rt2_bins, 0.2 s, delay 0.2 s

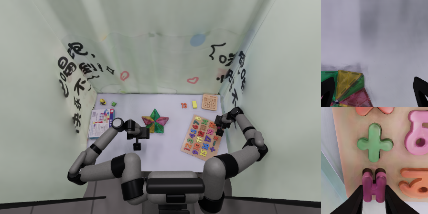R 408 -380 29, -2 -5 -100, 41 91 -5, 24. L 303 187 142, -2 0 -100, -2 100 0, 89. Camera -17 39 1188, 45 1 -89, -1 -100 -2

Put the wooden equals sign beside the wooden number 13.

0 128 128 127 128 128 128 207 128 128 128 128 128 128 3
